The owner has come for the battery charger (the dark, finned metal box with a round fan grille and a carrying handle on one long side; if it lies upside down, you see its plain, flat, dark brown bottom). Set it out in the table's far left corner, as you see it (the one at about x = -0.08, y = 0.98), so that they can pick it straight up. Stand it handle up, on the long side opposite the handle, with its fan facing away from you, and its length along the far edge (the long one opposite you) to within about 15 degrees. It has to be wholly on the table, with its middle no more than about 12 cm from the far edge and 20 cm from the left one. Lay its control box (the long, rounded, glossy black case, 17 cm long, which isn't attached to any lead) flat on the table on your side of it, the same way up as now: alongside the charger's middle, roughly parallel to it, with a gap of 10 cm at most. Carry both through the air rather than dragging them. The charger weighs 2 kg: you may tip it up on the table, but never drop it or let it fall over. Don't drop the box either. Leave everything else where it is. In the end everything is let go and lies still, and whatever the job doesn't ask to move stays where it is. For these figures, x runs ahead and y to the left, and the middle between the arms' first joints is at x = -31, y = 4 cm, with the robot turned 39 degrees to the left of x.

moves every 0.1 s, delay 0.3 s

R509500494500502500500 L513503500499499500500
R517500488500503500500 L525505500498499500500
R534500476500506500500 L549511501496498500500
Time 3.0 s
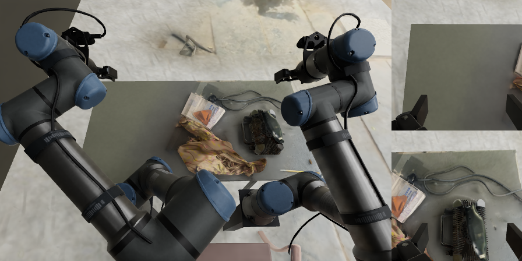C561 R588644385499588547600500501087 L418641383500587549600498503088

R543501470500508500500 L562513501495498499500
R554501462500511500500 L578517501494497499500
R557501459500511500500 L581518501494497499500
R559500457500511500500 L585519501493496499500
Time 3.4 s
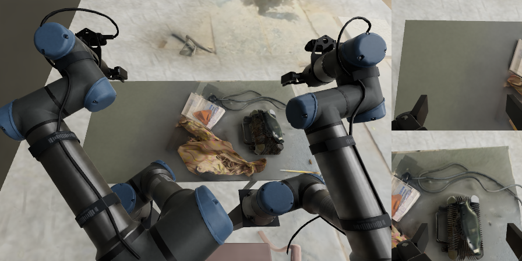C561 R598644378502588547600501495087 L432644383500589545600498505088

R558500458500511500500 L585519501493496499500
R548500466500510500500 L585518501493496499500
R540500473500508500500 L585518502494497499500
R521500486500504500500 L584518502494497499500
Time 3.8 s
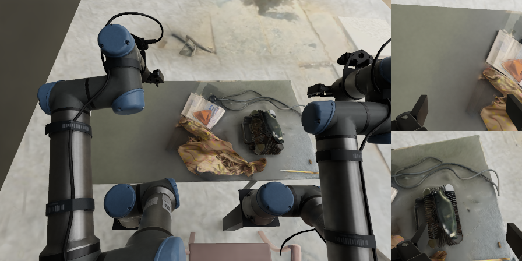C561 R619644363509588547598501481087 L462651383499593537599497510088

R509499494 L584517502494497499500
L585517501493497500500
L585518501493497500500
L585518501493496500500
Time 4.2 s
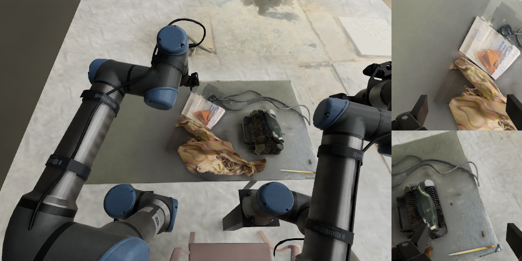C561 R629644356512588546597501474087 L493658384499596530599497514088

L584518501493496499500
L585518501493496499500
L585519501493497499500
L586519501494497499500
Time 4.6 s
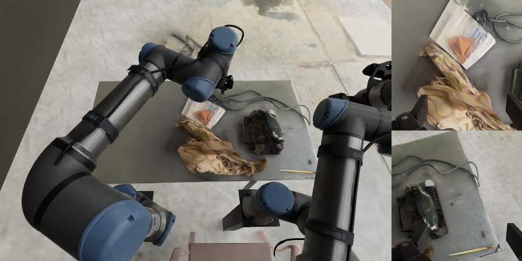C561 R629644356512588546597501474087 L524664384498598521598498519088

L585518501494497499500
L585519500493496499500
L585519500493496499500
L584520500493496499500
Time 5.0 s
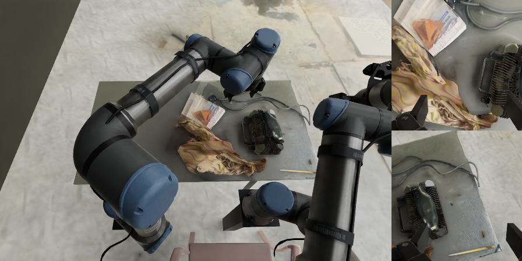C561 R629644356512588546597501474087 L555671384499599513597498523088

L583521501493497499500
L569536501494497500500
L557549500496498500500
L531554499
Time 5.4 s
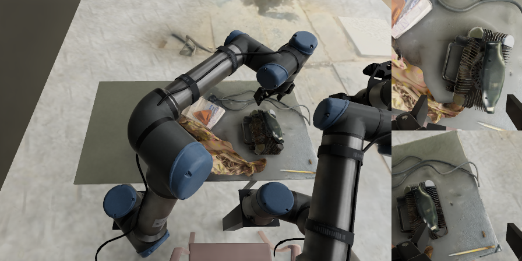C561 R629644356512588546597501474087 L586677385500600504596499528088

L517548500
L503530500
L502514500
hold
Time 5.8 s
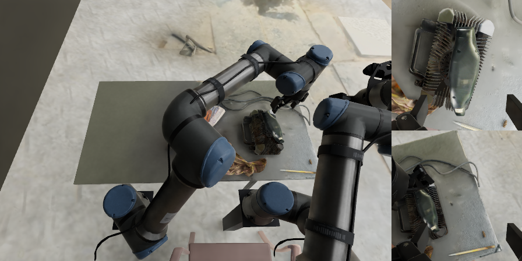C561 R629644356512588546597501474087 L600694385500600501596500530088

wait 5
L501512499499503500500
L501524498499505500500
L502544496500509500500
L502554496500510500500
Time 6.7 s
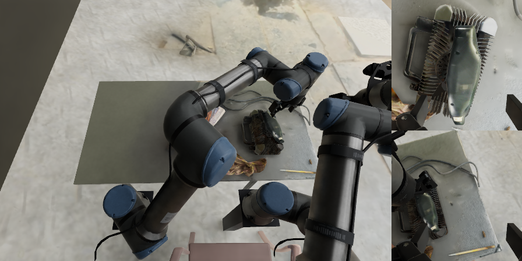C561 R629644356512588546597501474087 L601698385500600500596500529088

L501553497500507500500
L500545499500503500500
L499538500
L500538500
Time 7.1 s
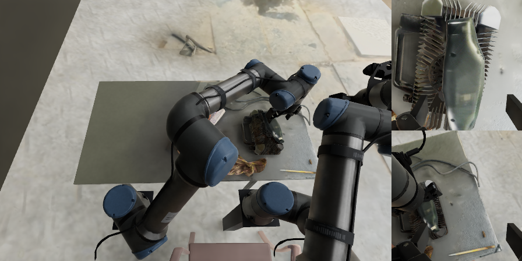C561 R629644356512588546597501474087 L602716383500600500598500518088

L499523500500500500460
L499511500500500500460
L499500500500500500460
L500499500500500500460
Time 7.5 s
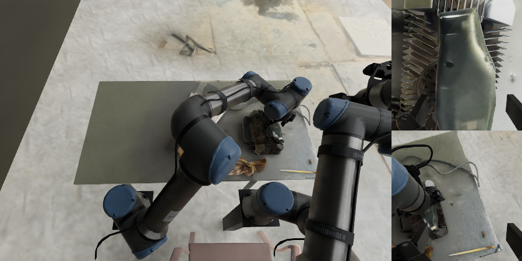C561 R629644356512588546597501474087 L602728383500600500598500518087

L499499499500500500460
L499498500500500500460
L499498500500500500460
hold
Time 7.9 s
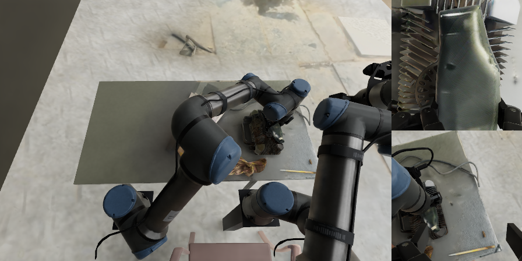C561 R629644356512588546597501474087 L601728383500600500598500518057

hold
hold
hold
L500494500
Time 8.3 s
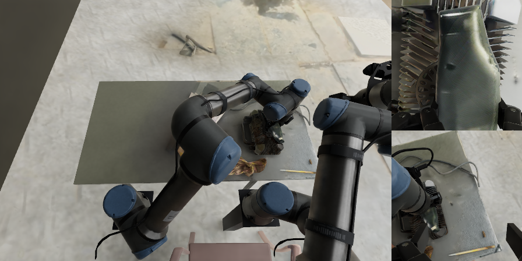C561 R629644356512588546597501474087 L601728383500600500598500518057

L500490500
L499480501
L498473501
L487468504500497500490
L477468505500495500490
R493508503498499499460 L455474510500491500490
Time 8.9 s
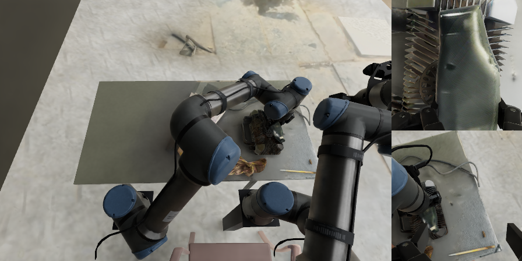C561 R629644356512588546597501474087 L601722383500600500598500518057

R485515506496498499460 L441482512500488500490
R470529512493497498460 L424492516500485500490
R461537516491497498462 L419496516500483500490
R451546520489496497477 L415499517500483500490
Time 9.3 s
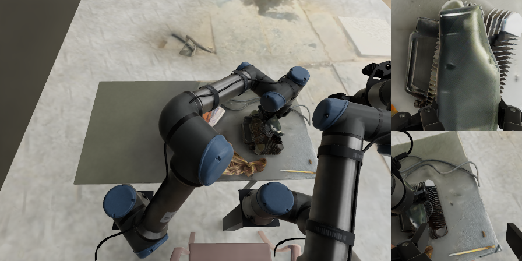C561 R626646357512589544597499475072 L587713386500600500596501527057

R448549521488495497487 L416499517500483500490
R445552522487495496500 L415500518500483500490
R445553522487495496500 L415500517500483500490
R445553522487495496500 L415500517501483500490
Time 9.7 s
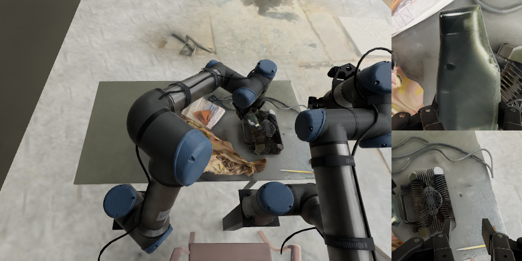C561 R610660364513593534598493480034 L557712392499600500588501547057

R445552522487495497500 L415500517501483500490
R445552523487495496500 L415500517500482500490
R445552522487495496500 L415500518500482500490
R449554520488495496500 L415500517500483500490
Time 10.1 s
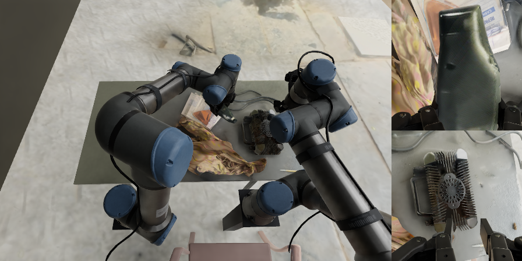C561 R590679372516597519598486489034 L526712398500600500576500565057

R452556519489495497500 L415500517500483500490
R464560514492497498500 L414500517500483500490
R474562511494498499500 L415500517500483500490
R488555505497499499500 L415500517500483500490
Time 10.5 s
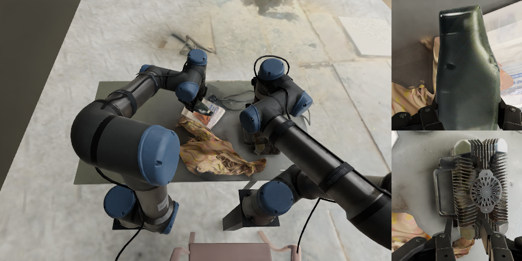C561 R571698380520598505598481497034 L495712404500600500560501580057

R494547502 L415500517500483500490
R499527499 L414501517500483500490
R500512499 L414501516500483500490
L415501517500483500490
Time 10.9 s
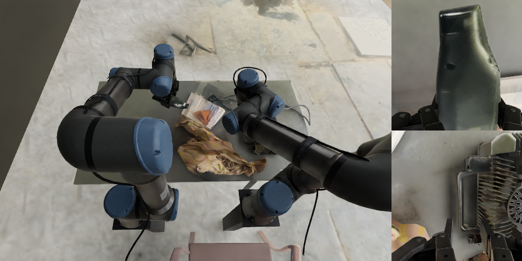C561 R564718383521598501598479501034 L464711411500600500541501591057

L415501518500483500490
L415505517500483500490
L416508517500483500490
L426525515500485500490
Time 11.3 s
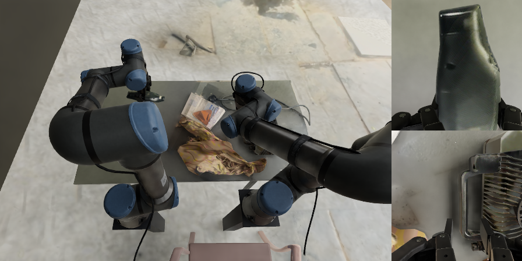C561 R564721383521598501598479501034 L433712417500600500521500598057

L434539514500487500490
L455554509500491500490
L469558505500494500490
L488555502
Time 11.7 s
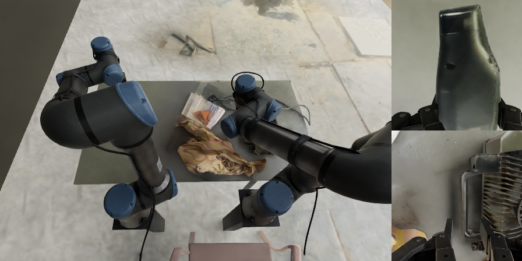C561 R564721383521598501598479501034 L405719423500600500502500600057

L494550500
L500538500
L500530499
L500517499
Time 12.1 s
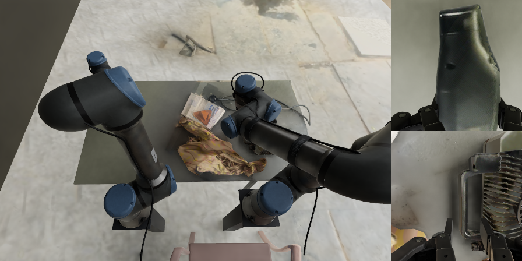C561 R564721383521598501598479501034 L397738424500600500496500600057

L500511499
L500505500
L500504499
L500502499
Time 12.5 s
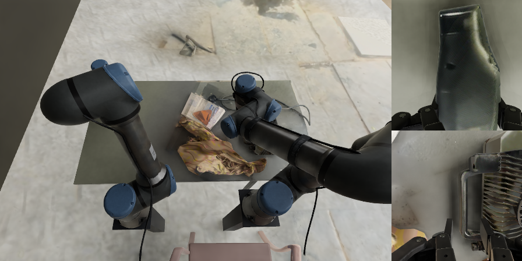C561 R564721383521598501598479501034 L397745424500600500496500600057

hold
L500502500
L500503500
L500503500
L500503500
L500503499
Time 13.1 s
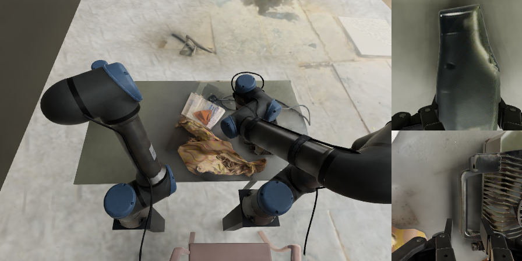C561 R564721383521598500598479501034 L397746424500600500496500600057

L501503499
L501503499
L500503500
L500504500
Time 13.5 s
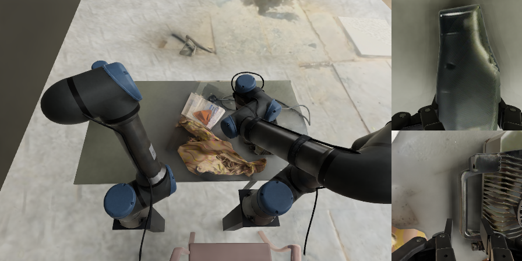C561 R564721383521598500598479501034 L397746424500600500496500600057

L500503500
L500500500
hold
hold
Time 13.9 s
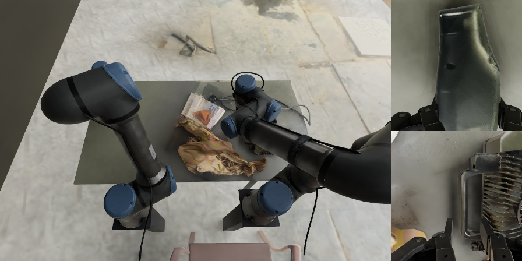C561 R564721383521598500598479501034 L397747424500600500496500600057

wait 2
R502510500 L500501501500500500525
R504519500 L500501501500500500525
R508533501 L500501501500500500525
R510539501 L500500500500500500518
R510539501 L500490500500500500506
R508533500 L500480500
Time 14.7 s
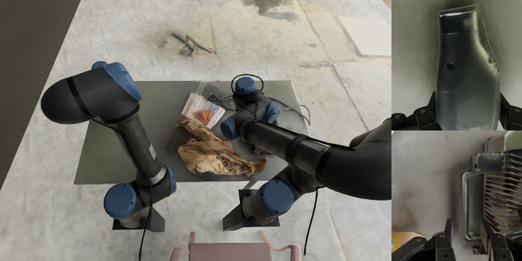C561 R565725382521598500598479501034 L397747424500600500496500600070

R507529501 L500461500
R506528500 L500450500
R504517501 L500439500
R502507500 L500437500
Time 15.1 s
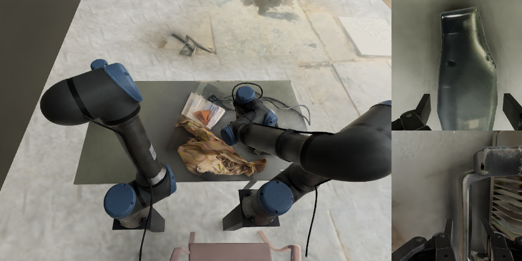C561 R568739383521598500598479501034 L397743424500600500496500600082

R501500501500499500466 L500444500
R500500501500499500466 L500454500
R500500501500500500467 L500475500
R500500501500501500481 L500488500
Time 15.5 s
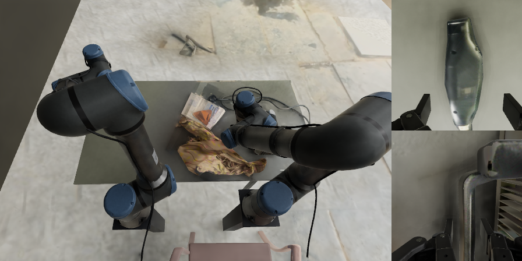C561 R569744383521598500598479501034 L397720424500600500496500600082

R501500501500500500482
R501500501500500500482
hold
hold
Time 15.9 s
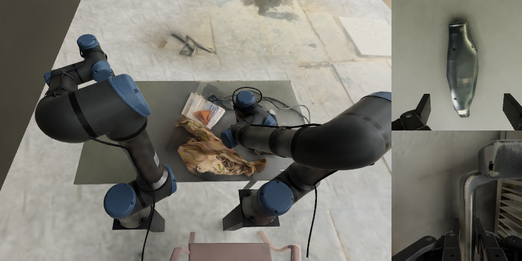C561 R569744383521598500598479501018 L397714424500600500496500600082

hold
hold
hold
hold
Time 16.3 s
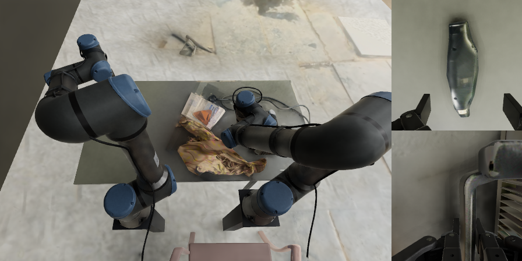C561 R570744383521598500598479501018 L397713424500600500496500600082

R501492500500500505490 L511499497500503501470
R501484500500500510490 L522497494501506501470
R504471500500499518490 L544495488502512501471
R506465501500499522490 L556493484502515502488
R512459502500499526490 L571491480502519502500
R514459502500500527490 L574490478502521503500
